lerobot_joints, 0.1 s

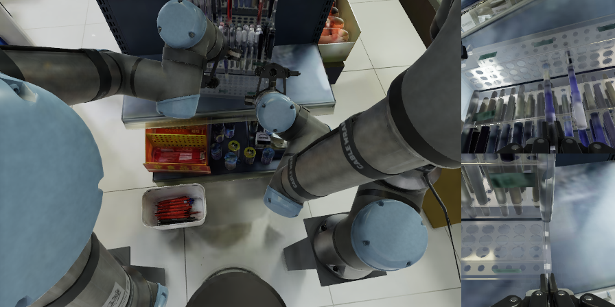R joints -37 -104 -153 6 52 60, 451 -197 581, 65 -16 -74, -23 -97 1, 4. L joints -113 -105 -119 -8 87 184, 526 -81 704, 54 -29 -79, 47 88 0, 9. Camera -21 -15 1250, 41 -6 -91, -15 -99 0
{"right_j1.pos": -36.6, "right_j2.pos": -103.9, "right_j3.pos": -152.9, "right_j4.pos": 5.9, "right_j5.pos": 52.1, "right_j6.pos": 60.2, "right_grip.pos": 5, "left_j1.pos": -113.2, "left_j2.pos": -105.2, "left_j3.pos": -119.1, "left_j4.pos": -7.9, "left_j5.pos": 86.6, "left_j6.pos": 183.5, "left_grip.pos": 10}

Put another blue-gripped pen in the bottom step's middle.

{"right_j1.pos": -36.6, "right_j2.pos": -103.9, "right_j3.pos": -152.9, "right_j4.pos": 5.9, "right_j5.pos": 52.1, "right_j6.pos": 60.2, "right_grip.pos": 0, "left_j1.pos": -113.2, "left_j2.pos": -107.2, "left_j3.pos": -120.0, "left_j4.pos": -4.9, "left_j5.pos": 86.6, "left_j6.pos": 183.5, "left_grip.pos": 0}
